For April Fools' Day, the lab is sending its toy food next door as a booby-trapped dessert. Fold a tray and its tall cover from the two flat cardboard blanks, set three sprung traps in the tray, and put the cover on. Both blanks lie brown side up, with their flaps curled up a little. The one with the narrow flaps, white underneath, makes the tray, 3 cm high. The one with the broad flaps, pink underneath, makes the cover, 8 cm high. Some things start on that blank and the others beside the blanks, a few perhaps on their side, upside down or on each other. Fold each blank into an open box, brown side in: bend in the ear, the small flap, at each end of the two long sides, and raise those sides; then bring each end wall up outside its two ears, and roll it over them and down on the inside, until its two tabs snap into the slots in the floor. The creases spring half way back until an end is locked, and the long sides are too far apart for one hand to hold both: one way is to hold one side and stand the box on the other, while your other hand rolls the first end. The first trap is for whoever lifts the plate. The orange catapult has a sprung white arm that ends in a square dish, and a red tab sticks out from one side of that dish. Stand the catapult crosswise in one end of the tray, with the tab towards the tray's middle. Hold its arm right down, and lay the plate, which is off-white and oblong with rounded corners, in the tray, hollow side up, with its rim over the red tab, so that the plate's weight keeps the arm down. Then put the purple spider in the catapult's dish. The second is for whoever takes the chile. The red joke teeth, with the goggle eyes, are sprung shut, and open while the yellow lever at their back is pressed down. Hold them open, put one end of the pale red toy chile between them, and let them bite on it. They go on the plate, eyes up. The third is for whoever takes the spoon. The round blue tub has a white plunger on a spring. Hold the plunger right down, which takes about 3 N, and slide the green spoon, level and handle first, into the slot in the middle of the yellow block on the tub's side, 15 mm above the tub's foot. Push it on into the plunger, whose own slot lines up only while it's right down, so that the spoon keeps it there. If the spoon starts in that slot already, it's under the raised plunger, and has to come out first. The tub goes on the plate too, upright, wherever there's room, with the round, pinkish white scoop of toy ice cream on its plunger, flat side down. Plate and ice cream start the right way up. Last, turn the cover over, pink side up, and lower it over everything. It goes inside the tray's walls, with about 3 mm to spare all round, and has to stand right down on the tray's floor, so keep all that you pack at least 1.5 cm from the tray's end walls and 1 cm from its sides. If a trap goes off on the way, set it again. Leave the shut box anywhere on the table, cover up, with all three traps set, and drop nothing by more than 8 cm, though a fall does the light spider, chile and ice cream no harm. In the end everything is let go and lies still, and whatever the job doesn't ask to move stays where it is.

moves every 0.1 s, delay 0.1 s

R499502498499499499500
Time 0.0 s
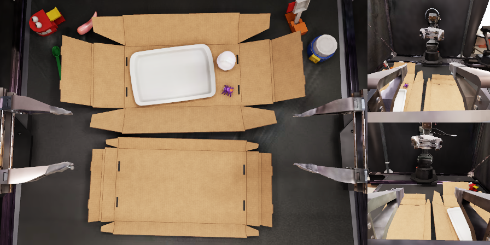C583 R547608255400504501499503400069 L466605255600502504496503600068

R496507493498497495500
R492515486496495489500
R489522477495493482500
R489526469493491478500
R492531465493491473500
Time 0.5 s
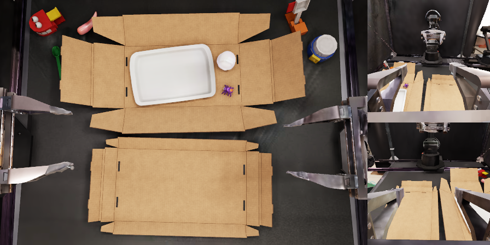C583 R545615250402520495504498400069 L466605255600502504496503600068

R495533465494492471500
R500534466496494469500
R505533470500497468500
R509529475503499469500
R512524481506501472500
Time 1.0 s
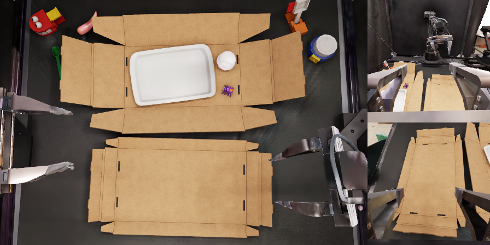C583 R546632236423563486507487401069 L466605255600502504496503600068

R513518486507502475500
R512512490508503479500
R511507493507504483500
R508503495506504488500
R503499496505502494500
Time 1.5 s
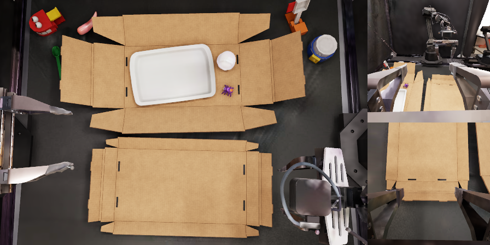C583 R552642232451587498498496400069 L466605255600502504496504600068

R500496497503500498500
R498494498
R497494498
R496493497
R497493498
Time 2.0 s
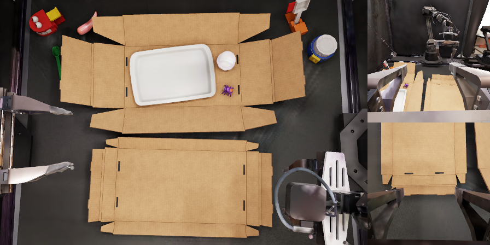C583 R553643232455589502497500400069 L466605255600502504496504600068

R497495498
R499497499
hold
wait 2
R499498499 L501502498500501501500
L504507493499503505500
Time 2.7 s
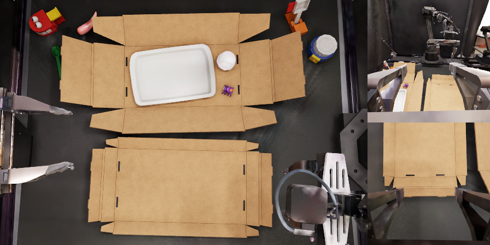C583 R553641232454589501497500400069 L466605255600502504496504600068

L508516486498505512500
L512523478497507518500
L513526471497509522500
L510531468497509526500
L506534467498508529500
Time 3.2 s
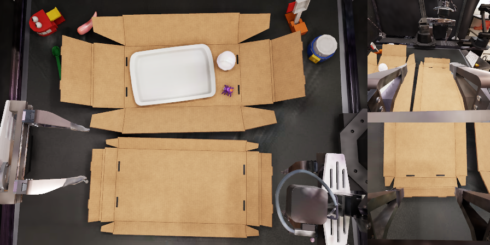C583 R553641232454589501497500400069 L469616248596526495503508600068

L501536468500507531500
L496535470504506531500
L492532475506504531500
L489527480508502529500
L487522485508500526500
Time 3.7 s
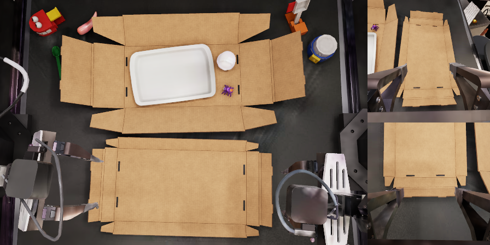C583 R553641232454589501497500400069 L468634236572569489505511599068

L487516489509499521500
L489511492509499517500
L492505494507499512500
L496500497505500507500
L500495498502500502500
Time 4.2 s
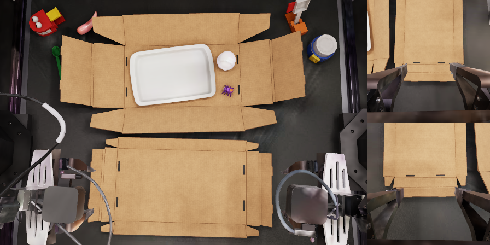C583 R553641232454589501497500400069 L462643232547588498501501600068

L502493498
L502493498
L503492497
L504492497
L503494498
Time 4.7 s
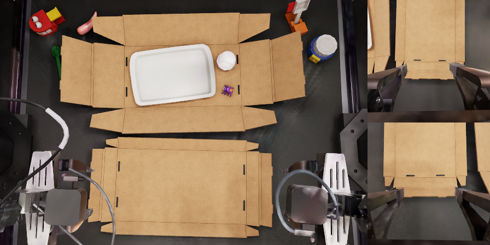C583 R553641232454589501497500400069 L462643232545589500501500600068

L501496499
L501498499
L501498499
L500499500
hold
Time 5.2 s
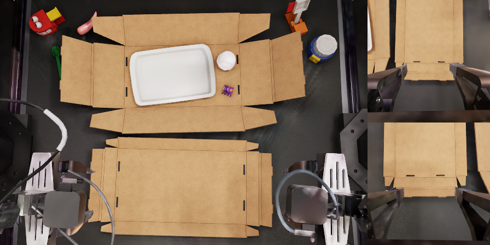C583 R553641232454589501497500400069 L462642231546589499501500600068

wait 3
R501511489500500500480 L496510490500500500481
R500520478500500500480 L493520480500500500481
R502529470500499500488 L489529472501502501488
R503525479 L490525482502502501500
R503526481502499499479 L490526483502502501479
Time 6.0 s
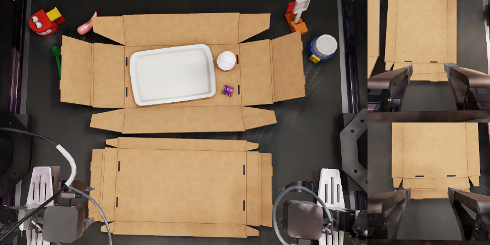C583 R552646224452588500497498400049 L461646224548588498501501600049

R503529479502500498480 L489530481501501501480
R504533473502499498489 L487534476501502502489
R504525481 L488526484502502502500
R504525482502499499481 L489526485503502502480
R503528480501500499481 L488530482502501501480
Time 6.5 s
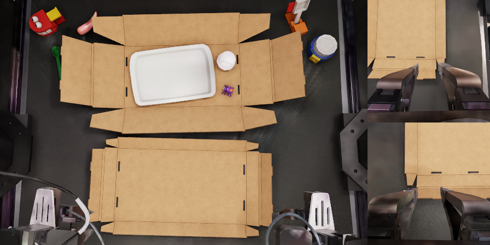C583 R552656213453588500497499400025 L458655214548588498501502600026

R503532474501499499489 L486534477502502501489
R502535475501499500489 L486538479502502501490
R501535480501499500490 L489539485502502501491
R500528486 L491533492503502501500
R500524494 L493530499503502502500
